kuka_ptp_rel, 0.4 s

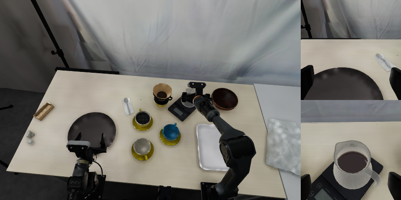R joints 18 105 -72 -31 21 41, 481 -196 176, 71 3 -70, 3 -100 -2, 99. L joints 3 -1 0 0 14 4, 185 312 195, 99 9 -14, 9 -99 -6, 100. Camera -137 15 1023, 56 3 -83, 8 -100 2

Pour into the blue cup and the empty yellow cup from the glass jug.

R: PTP_REL {A1 -0.31, A2 0.55, A3 0.21, A4 -0.05, A5 -1.15, A6 -0.25}
R: GRIP(99.8)
